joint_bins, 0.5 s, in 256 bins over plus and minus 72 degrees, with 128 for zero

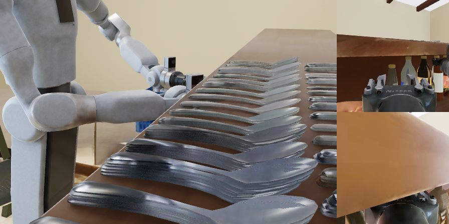R joints -37 90 -18 67 17 2 84, 659 -171 244, 74 -67 7, -67 -74 0, 36. L joints 85 -26 -7 -102 -51 -34 4, 498 231 230, 85 -52 7, -52 -85 0, 51. Camera 698 -879 494, -29 91 -31, 95 31 0

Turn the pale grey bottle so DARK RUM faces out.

116 102 127 159 136 127 96 0 128 128 128 128 128 128 128 130
